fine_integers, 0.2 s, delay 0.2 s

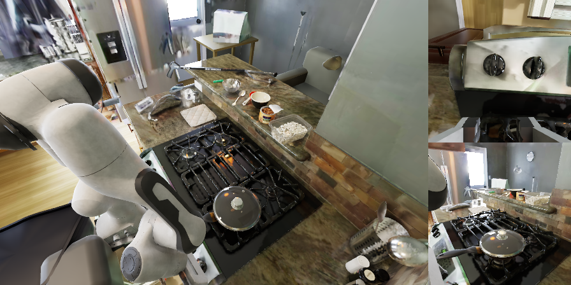R 161 -304 117, 52 1 -85, -7 100 -3, 32. Camera 109 -512 872, 38 60 -71, 85 -53 0
16063,-30366,11662,-1026,25878,-153,3224

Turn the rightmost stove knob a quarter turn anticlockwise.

12817,-31400,5295,44,26056,-33,3031
